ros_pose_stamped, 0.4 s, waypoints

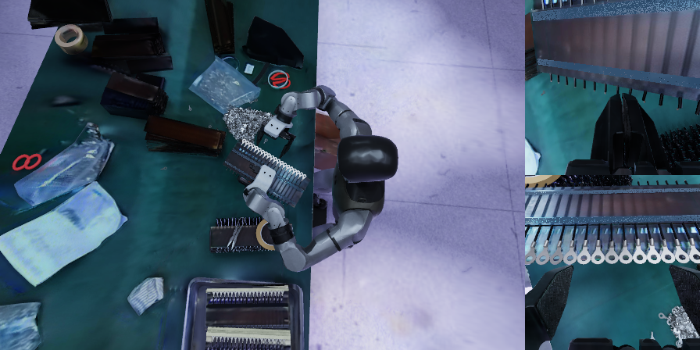R 263 -102 204, 34 68 -65, 89 -45 -2, 81. L 315 15 189, 23 -51 -83, -86 30 -43, 0. Camera 243 301 1208, 3 -30 -95, -100 -10 -1
right_pose: {position: {x: 0.2630, y: -0.1019, z: 0.2042}, orientation: {x: -0.776, y: -0.472, z: -0.353, w: 0.225}}
right_gripper: {position: 0.0810}
left_pose: {position: {x: 0.3149, y: 0.0153, z: 0.1888}, orientation: {x: 0.517, y: -0.804, z: 0.292, w: 0.043}}
left_gripper: {position: 0.0000}

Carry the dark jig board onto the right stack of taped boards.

right_pose: {position: {x: 0.2637, y: -0.0718, z: 0.2065}, orientation: {x: -0.767, y: -0.480, z: -0.354, w: 0.236}}
left_pose: {position: {x: 0.3023, y: 0.0226, z: 0.1985}, orientation: {x: 0.470, y: -0.825, z: 0.307, w: 0.063}}
